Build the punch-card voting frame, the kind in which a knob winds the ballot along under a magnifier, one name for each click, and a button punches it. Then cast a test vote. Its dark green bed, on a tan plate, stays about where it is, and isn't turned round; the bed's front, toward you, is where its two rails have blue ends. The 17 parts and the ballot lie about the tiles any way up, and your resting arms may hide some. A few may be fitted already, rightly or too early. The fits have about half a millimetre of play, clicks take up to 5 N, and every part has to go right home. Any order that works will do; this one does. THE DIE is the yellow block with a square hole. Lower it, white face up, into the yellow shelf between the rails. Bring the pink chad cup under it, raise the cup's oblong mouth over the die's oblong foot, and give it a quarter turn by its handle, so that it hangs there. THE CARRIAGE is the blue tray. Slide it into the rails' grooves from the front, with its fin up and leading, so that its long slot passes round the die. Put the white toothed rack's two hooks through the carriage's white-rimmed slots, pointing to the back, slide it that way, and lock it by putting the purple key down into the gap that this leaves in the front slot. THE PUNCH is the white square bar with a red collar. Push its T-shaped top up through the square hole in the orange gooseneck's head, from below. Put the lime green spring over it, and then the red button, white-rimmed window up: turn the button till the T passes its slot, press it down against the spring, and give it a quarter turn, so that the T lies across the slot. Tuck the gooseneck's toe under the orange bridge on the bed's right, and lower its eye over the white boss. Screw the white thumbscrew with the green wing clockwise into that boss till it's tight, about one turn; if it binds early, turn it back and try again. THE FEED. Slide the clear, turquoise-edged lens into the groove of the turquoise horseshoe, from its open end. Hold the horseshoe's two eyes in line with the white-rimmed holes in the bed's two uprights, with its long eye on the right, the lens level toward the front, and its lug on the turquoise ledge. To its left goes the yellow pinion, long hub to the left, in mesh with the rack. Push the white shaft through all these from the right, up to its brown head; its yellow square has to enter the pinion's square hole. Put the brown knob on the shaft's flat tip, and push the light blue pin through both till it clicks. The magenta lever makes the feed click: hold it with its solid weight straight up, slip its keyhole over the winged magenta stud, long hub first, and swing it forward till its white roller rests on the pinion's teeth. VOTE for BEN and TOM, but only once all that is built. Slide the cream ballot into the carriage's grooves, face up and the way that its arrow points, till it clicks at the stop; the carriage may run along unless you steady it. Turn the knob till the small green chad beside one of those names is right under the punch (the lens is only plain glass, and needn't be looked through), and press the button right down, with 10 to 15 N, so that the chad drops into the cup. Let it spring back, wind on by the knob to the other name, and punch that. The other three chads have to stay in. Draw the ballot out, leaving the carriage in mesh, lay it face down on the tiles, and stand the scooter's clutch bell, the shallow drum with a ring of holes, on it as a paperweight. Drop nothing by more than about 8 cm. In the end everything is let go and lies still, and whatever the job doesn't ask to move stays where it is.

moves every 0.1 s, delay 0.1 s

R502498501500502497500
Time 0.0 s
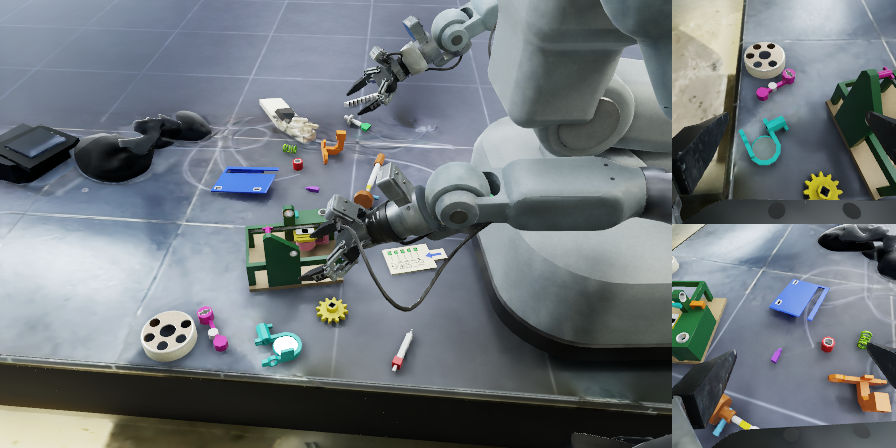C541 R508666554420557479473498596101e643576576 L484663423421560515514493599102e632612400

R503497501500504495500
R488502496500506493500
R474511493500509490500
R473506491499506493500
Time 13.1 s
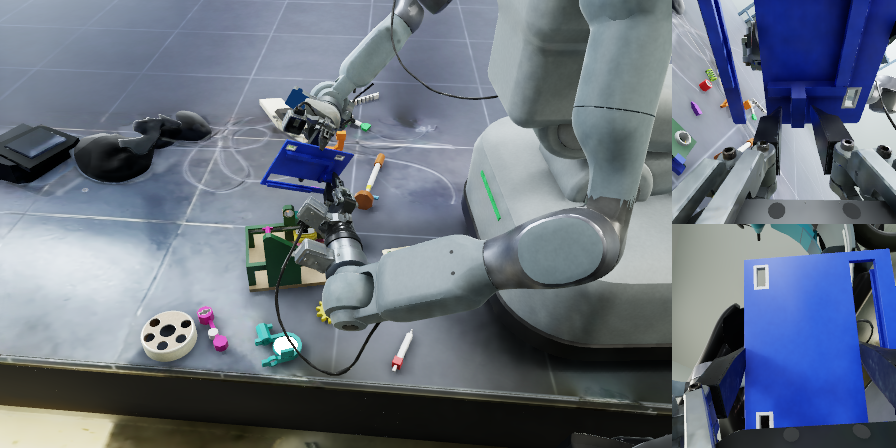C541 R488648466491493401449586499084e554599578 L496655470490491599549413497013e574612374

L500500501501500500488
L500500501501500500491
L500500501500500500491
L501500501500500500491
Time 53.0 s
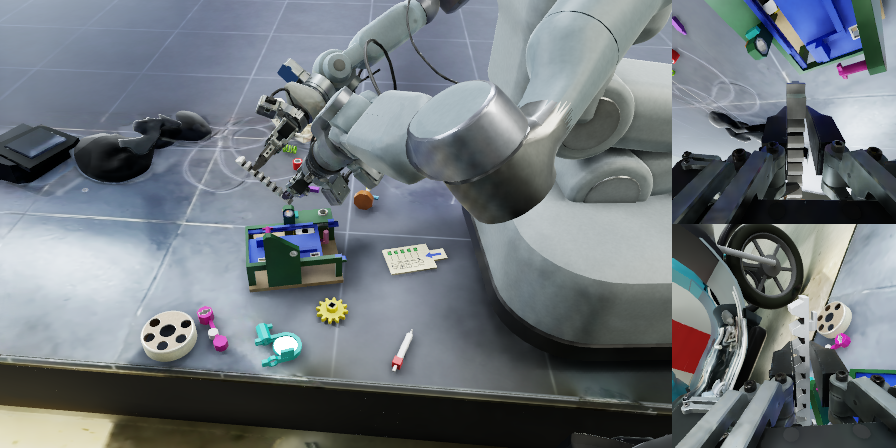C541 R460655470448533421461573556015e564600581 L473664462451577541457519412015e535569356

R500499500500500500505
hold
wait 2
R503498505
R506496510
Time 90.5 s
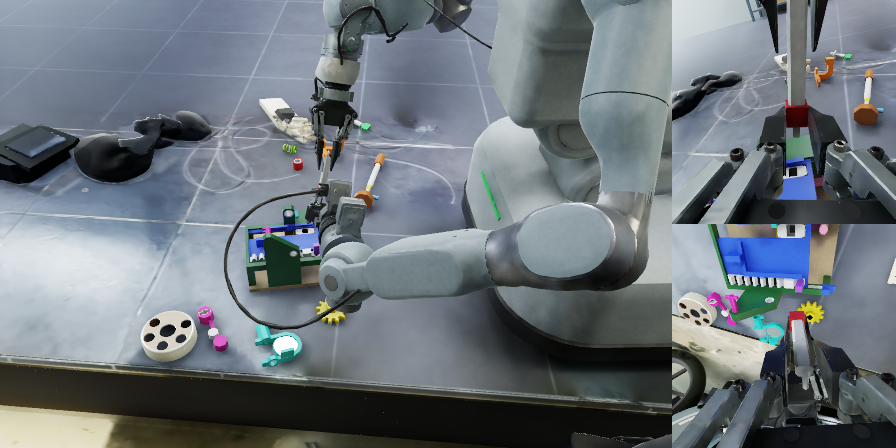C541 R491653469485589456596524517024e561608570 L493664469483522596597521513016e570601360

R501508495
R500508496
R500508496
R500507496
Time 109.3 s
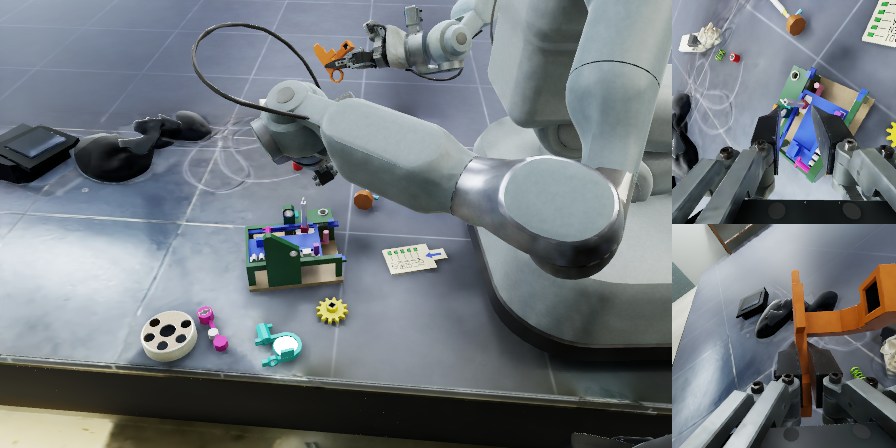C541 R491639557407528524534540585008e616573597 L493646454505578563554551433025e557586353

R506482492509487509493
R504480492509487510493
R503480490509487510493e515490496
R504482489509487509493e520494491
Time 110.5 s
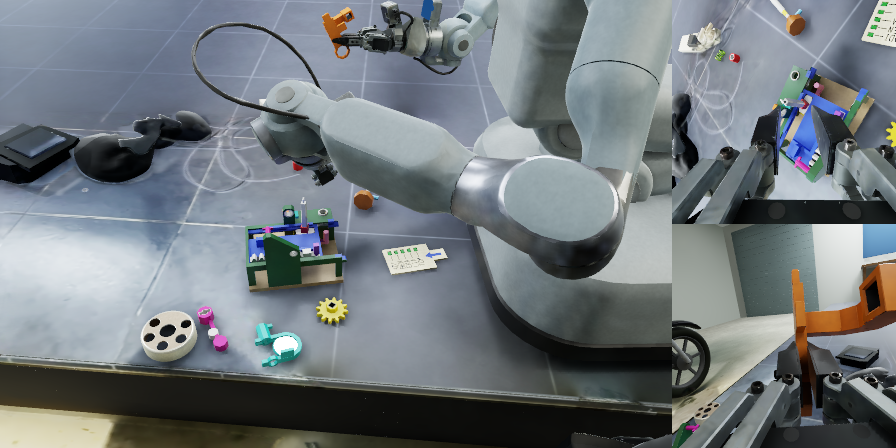C541 R497619542406489468467503595008e632568590 L493646454505578563554551433025e556586352

R502492494507493506493 Le498495498
R501491495506493506493 Le498495498
R500495497504495503493e509510487
R500496498504497502493e511512484
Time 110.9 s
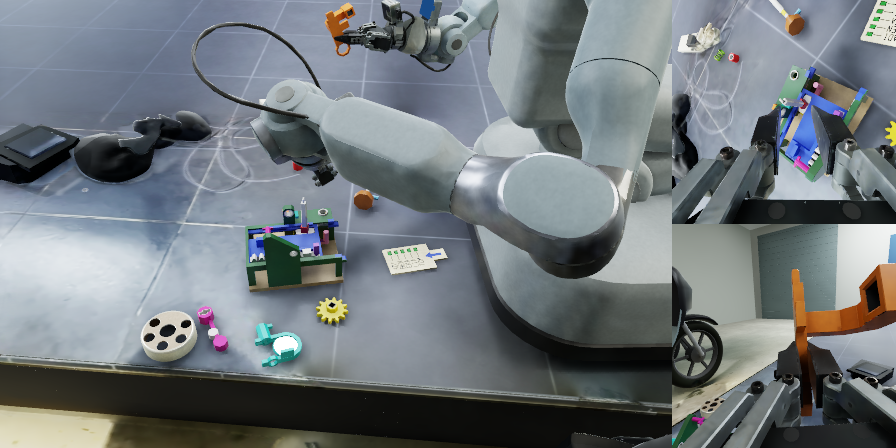C541 R497617539410487459459495591008e634571588 L493646454505578563554550433025e556585352

R500494498504496503493
R501494496504495504493
R501495496505495504493e506514486
R501496495505495504493e509518480
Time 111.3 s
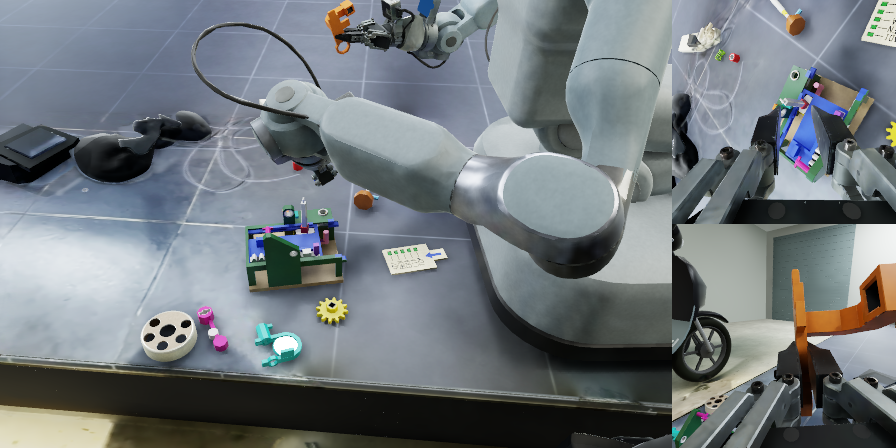C541 R498616537414486451453487587008e636574584 L493646454505578563554551433025e556585352

R499496501502498503493
R499498502
Re504505492
Re504505492
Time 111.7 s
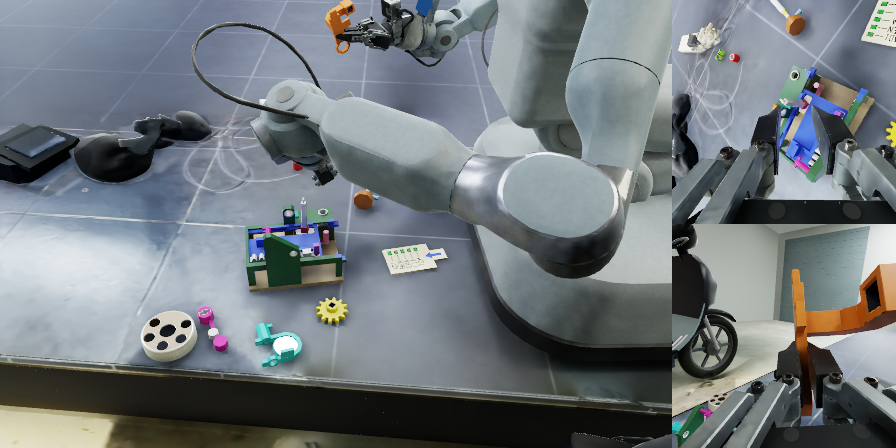C541 R498615536415485449451484586008e637578581 L493646454505578563554551433025e556585352

R499498502
R499499502
hold
hold
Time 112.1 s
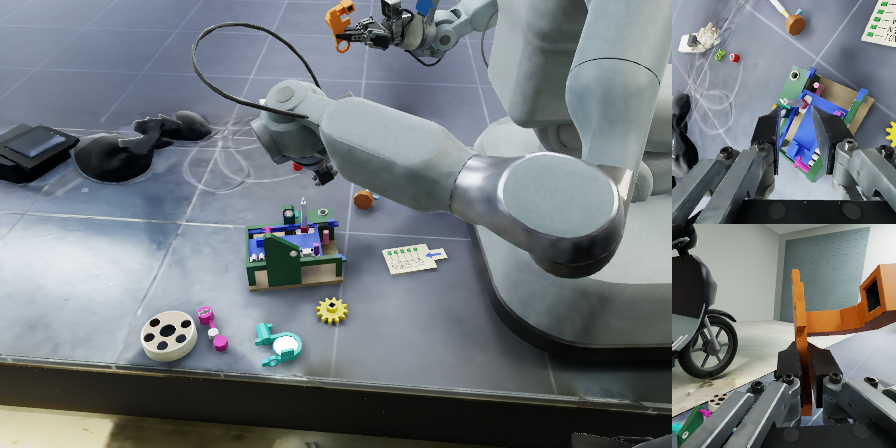C541 R498615536416484448450483585008e637579580 L493646454505578563554551433025e556585352

R502496494505495503493
R504494487510490507493
R503493485513488508493e493514496
R502495485513488507493e494519491
R501494488512489508493
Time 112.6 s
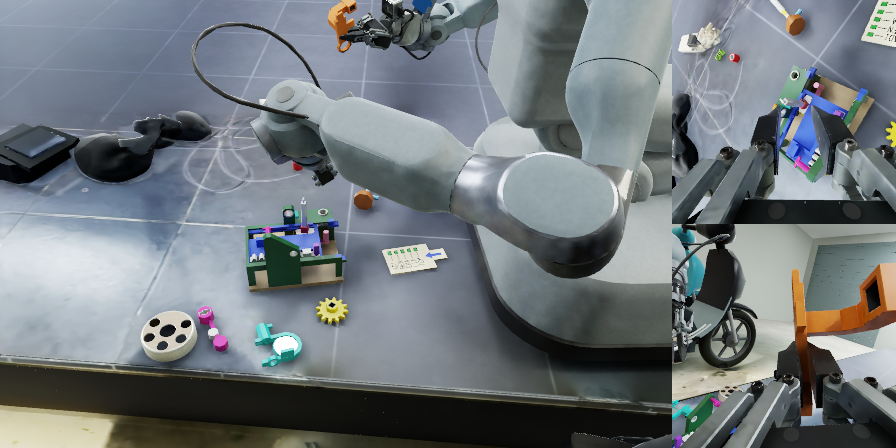C541 R500613531427486433440465572008e635582580 L493646454505578563554551433025e556585352

R501495486513488508493
R502498485513488507493e488516497
R502498485513489508493e490521490
R500498487513491508493
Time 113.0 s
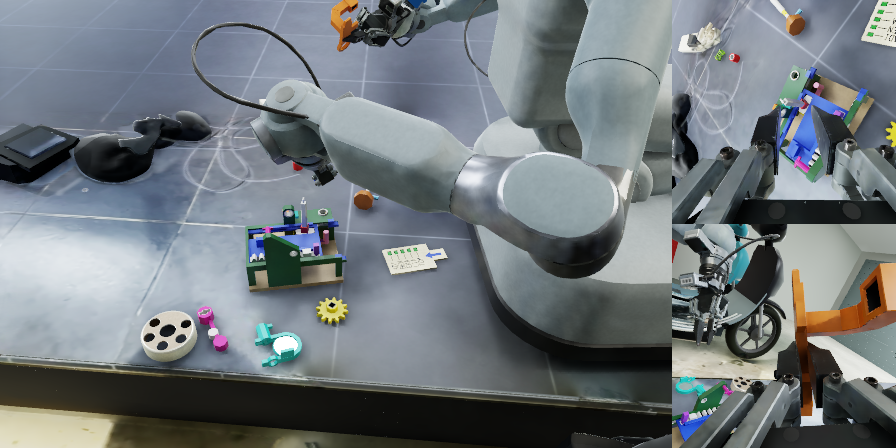C541 R501612524443494418434444550008e629587580 L493646454505578563554551433025e556585352

R500498486514490507493
R502499483515490507493e486514497
R502500482515490508493e487519492
R500500483514491508493
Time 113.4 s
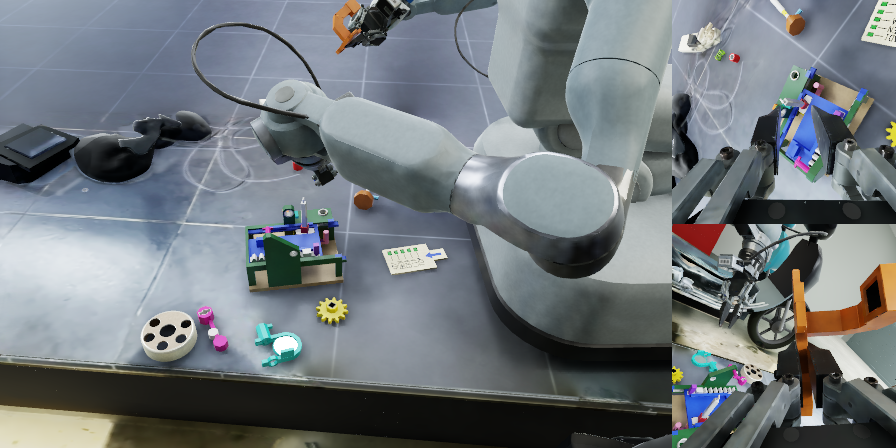C541 R501613519454507411434430529008e624591580 L493646454505578563554551433025e556585352

R500501484515491508493
R501504483515491507493
R502505482515492507493e486512496
R501506482516492507493e488514494
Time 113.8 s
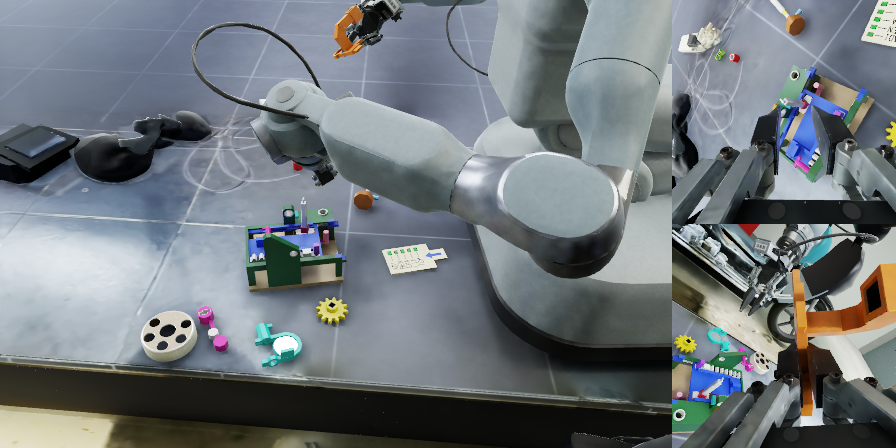C541 R501616513464524410440420503008e619595581 L493646454505578563554551433025e556585352

R500505482516493507493
R500507482516494508493
R501508481516494507493
R500509481516494507493
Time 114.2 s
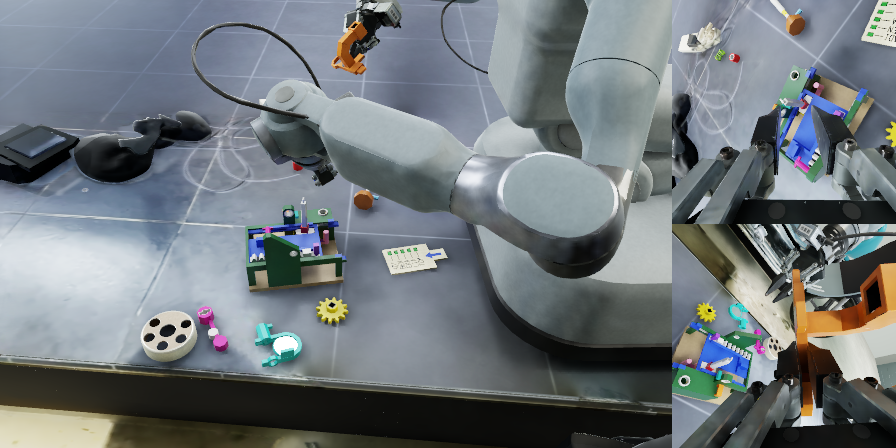C541 R501621507469545416451417474008e613599579 L493646454505578563554551433025e556585352

R500510481516495508493
R500511481516496507493e490498507
R500511480516496507493e488494512
R500513481517497507493
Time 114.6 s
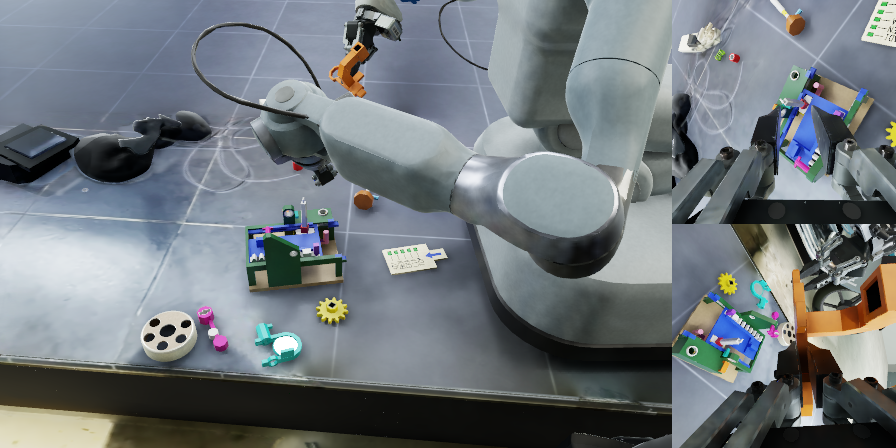C541 R499625502467560427461421453008e609600579 L493646454505578563554551433025e556585352

R500514480516498507493
R500513479516498507493e485502504
R499514480516498507493e481501506
R499519478514498507493
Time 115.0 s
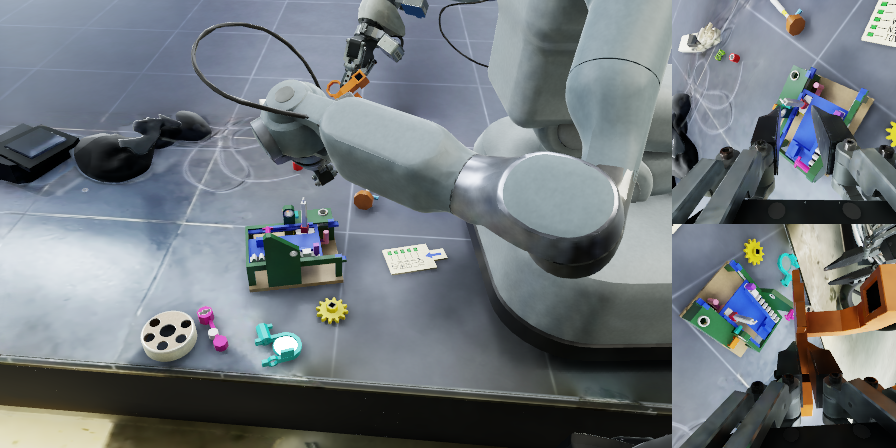C541 R498632497461573444469432433008e604603579 L493646454505578563554551433025e556585352

R497523475511500506493
R497526474505500502493
R495527475e489511489
R491531480e489509491
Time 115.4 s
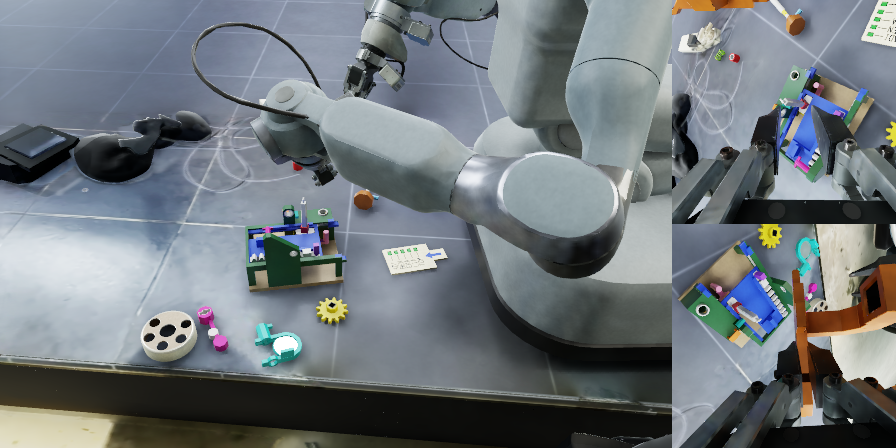C541 R495643487457576451473438427008e599608573 L493646454505578563554551433025e556585352

R495521487
R495520487 Le498495498
R490521487 Le498495498
R492523486
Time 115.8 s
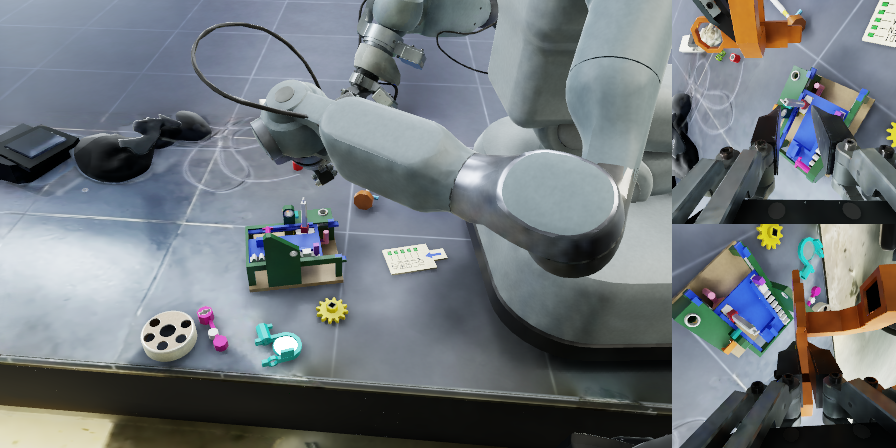C541 R493651482457576451473438427008e597611570 L493646454505578563554551433025e556584352

R493519489
R494515492
R495511494
R495509494
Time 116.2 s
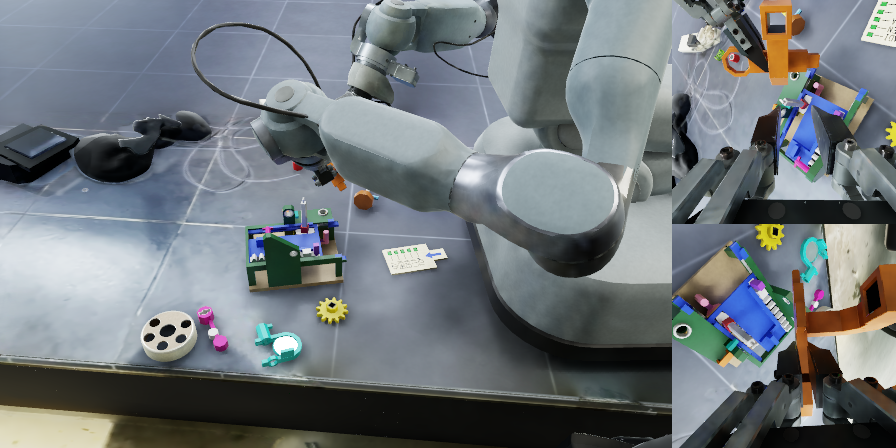C541 R490657478457576451473438426008e595613566 L493646454505578563554551433025e556584351

R496507494
R496506496
R497506496
R497506496
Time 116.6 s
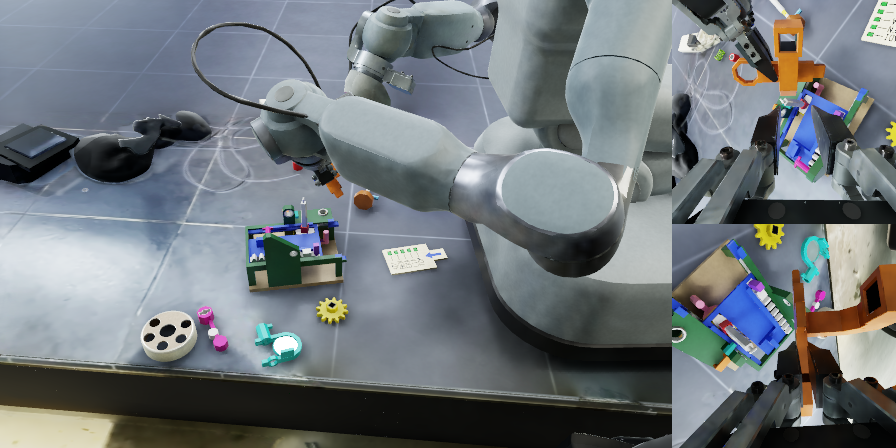C541 R489660476457576451473438426008e593615564 L493646454505578563554551433025e556584351

R497506495
R497503497
R499501498
hold
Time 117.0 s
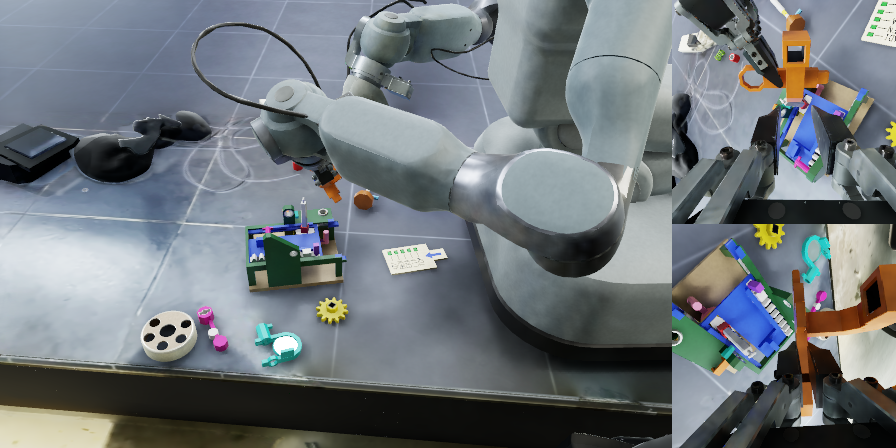C541 R488661476457576451473438426008e593615564 L493646454505578563554551433025e555584352

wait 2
L501506504
L501511508
L503514511
L502514511
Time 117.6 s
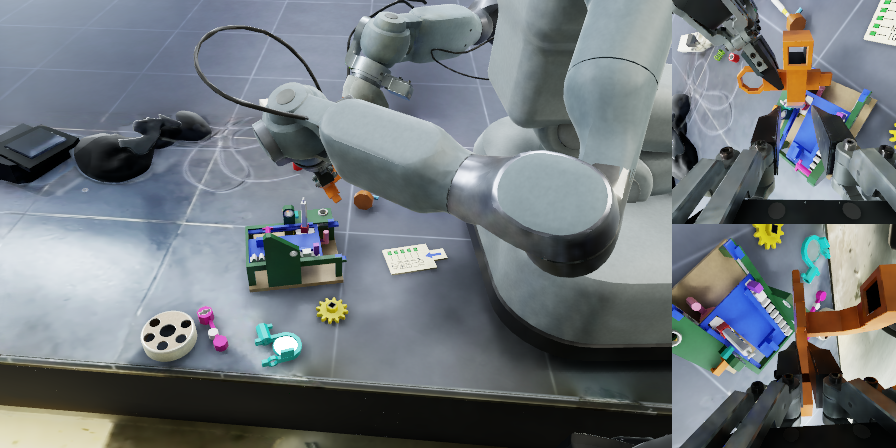C541 R488661475457576451473438427008e593615564 L493649457505578563554551433025e555586353

L502514511
L502512509
L502509506
L501507505
